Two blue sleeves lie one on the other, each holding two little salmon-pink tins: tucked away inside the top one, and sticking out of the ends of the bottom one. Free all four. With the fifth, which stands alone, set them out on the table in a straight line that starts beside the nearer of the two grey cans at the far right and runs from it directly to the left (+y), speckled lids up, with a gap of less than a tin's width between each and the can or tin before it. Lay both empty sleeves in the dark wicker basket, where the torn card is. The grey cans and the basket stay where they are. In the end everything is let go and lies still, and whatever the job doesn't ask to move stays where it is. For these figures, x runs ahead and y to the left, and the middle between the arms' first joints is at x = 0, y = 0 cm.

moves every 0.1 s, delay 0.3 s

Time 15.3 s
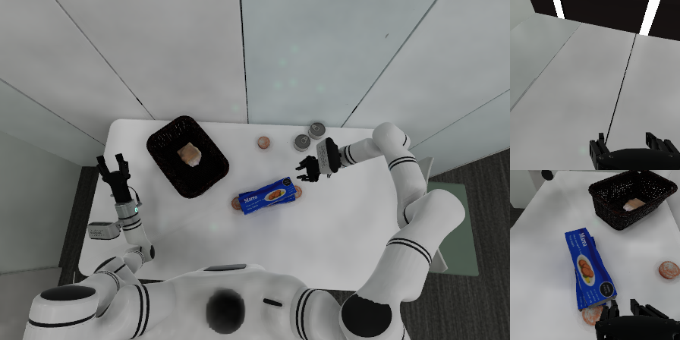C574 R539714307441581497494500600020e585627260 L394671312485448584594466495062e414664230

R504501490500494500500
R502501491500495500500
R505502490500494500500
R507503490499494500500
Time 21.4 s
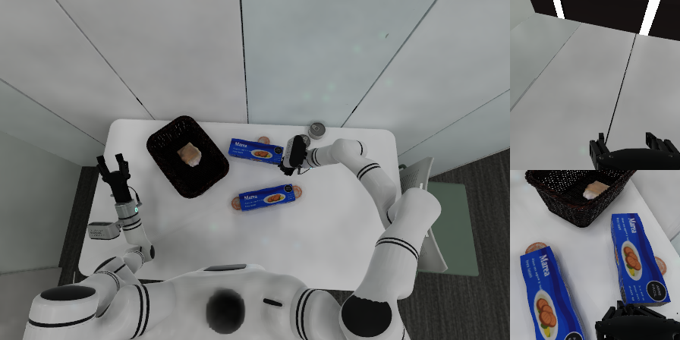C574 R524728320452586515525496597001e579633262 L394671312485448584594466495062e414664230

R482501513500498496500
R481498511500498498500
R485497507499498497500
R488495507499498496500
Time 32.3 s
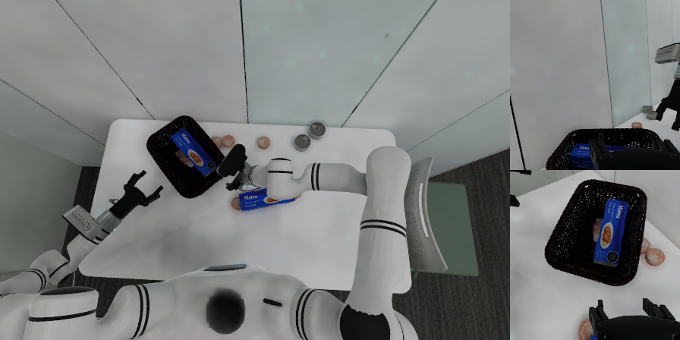C574 R483710305460589523556504583061e563615278 L421689298563515576576511435062e371626220

R527505497500493501500e527505485 L524515487493508509500
R530507496499494500500 L527514487494509508500
R531507499500495501500 L525514488494508508500
R531507498501493501500 L528515486493509509500
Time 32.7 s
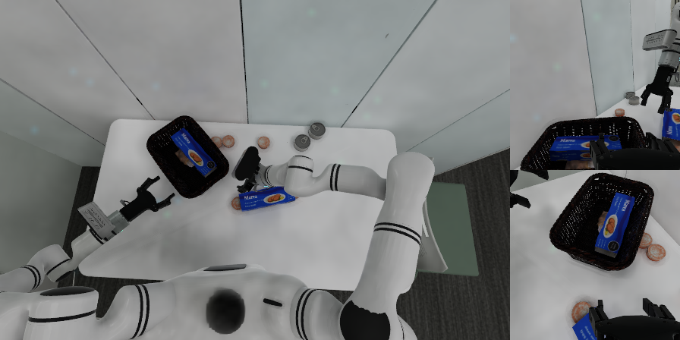C574 R492712303456588518543503590061e573614274 L431694293569529566566512425062e368619223

R533508497500495501500 L526514487494508508500
R532507497499495501500e521508481 L525515487494508509500
R534507497499494501500 L528516486493509509500
R533509495499494500500 L527513487494509508500
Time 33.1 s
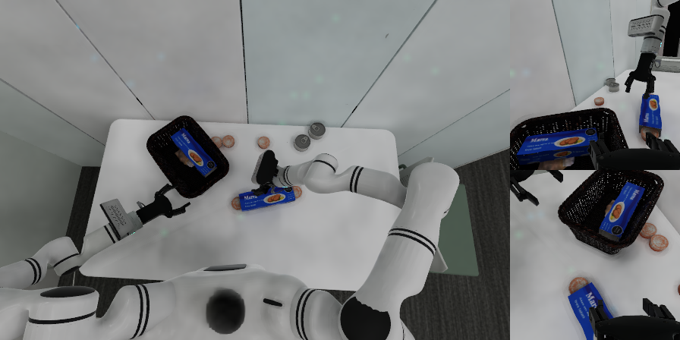C574 R502715301454588514533502594061e581614269 L442699288572541555556511418062e368616226

R533509494499494500500 L526515489494508508500
R534508495500492501500 L529517488493508508500
R535509495499493501500 L529515490494508507500
R534510494499493500500 L528518497495508507500
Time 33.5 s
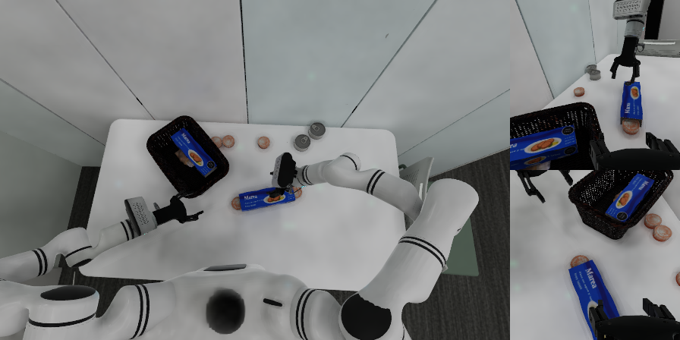C574 R516717299451587508519502598061e589618261 L454706281572556541543510410062e368615232

R532510494500492501500 L527523503495508507500
R530510494499493501500 L526523505495508507500
R520507496498497500500 L518514503497506504500
R514505497499497501500 L514511505498504503500
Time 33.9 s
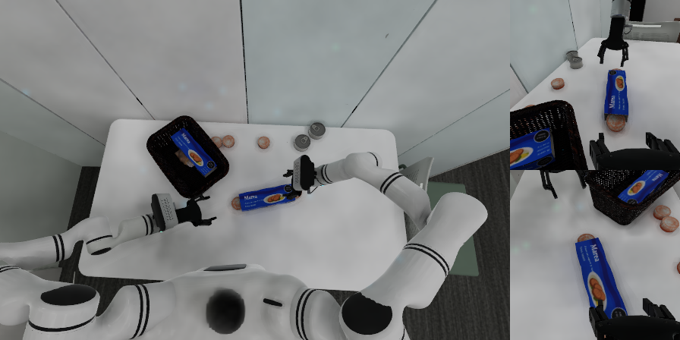C574 R529721298450586502505500600061e592621256 L464714278569567528532506405062e371620241

R514505499500495501500 L511514506497503503500
R517507498500496500500 L512512506498504502500
R511505498500497501500 L511509505499503502500
R509504499500498501500 L509507504499502502500
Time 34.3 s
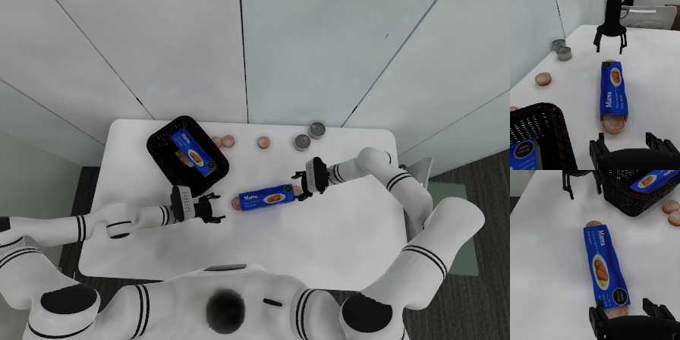C574 R538723297449586498497501600061e592624254 L471721280566573519525503403062e378624253

R508504499500498500500 L507506503498502501500
R506503499 L504506503
R505502500500499500500 L506503504500501501500
R505502500 L505503501499501501500
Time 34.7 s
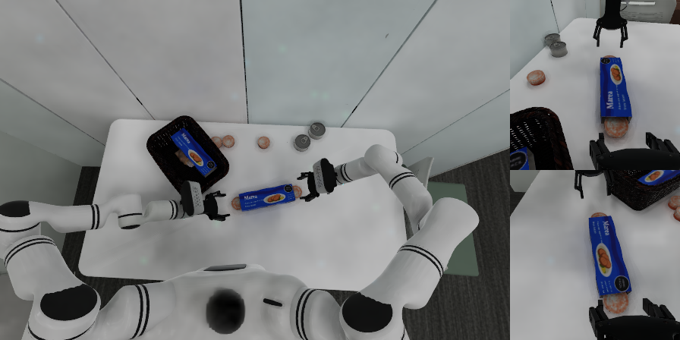C574 R543725296449586496492500600061e591626254 L474725282564575515521501402062e383625260

R505502500500499500500 L505503501
R504502500500498500500 L504504503499502501500
R503501500 L504503501
L503499502
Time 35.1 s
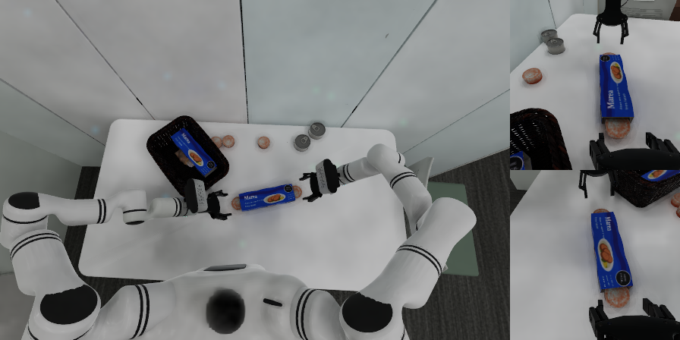C574 R545726296449586495490500599061e591627255 L475727283563576513520500402062e387624264

L502499500
hold
hold
R495508500 L506507501
